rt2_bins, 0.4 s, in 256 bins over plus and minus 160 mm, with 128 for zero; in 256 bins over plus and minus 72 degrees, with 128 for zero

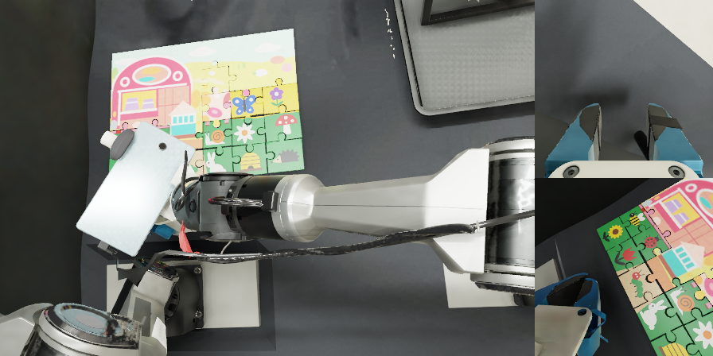R 131 262 35, 21 58 -79, 85 -51 -15, 0. L 136 475 75, 18 21 -96, 85 47 26, 51. Camera 1 0 703, 23 14 -96, -9 -98 -16

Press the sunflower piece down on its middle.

0 155 160 143 126 121 135 255 128 128 128 128 128 128 158
